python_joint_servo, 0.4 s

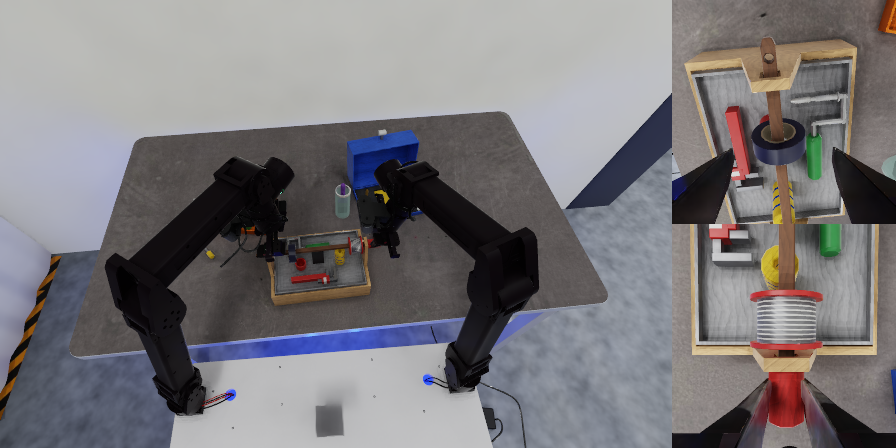R joints 20 99 83 -66 -17 -72, 308 -139 131, -1 32 -95, 100 4 0, 21. L joints -34 106 103 -80 3 -123, 301 86 175, 4 -11 -99, 100 -3 5, 63. Camera -127 -16 881, 55 -4 -83, -8 -100 -1
right.servo_j([0.345, 1.726, 1.447, -1.159, -0.295, -1.249])
right.gripper.move(0.021)
left.servo_j([-0.589, 1.852, 1.794, -1.400, 0.060, -2.141])
left.gripper.move(0.063)

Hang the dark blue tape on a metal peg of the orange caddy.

right.gripper.move(0.000)
left.servo_j([-0.593, 1.860, 1.762, -1.355, 0.112, -2.211])
left.gripper.move(0.064)
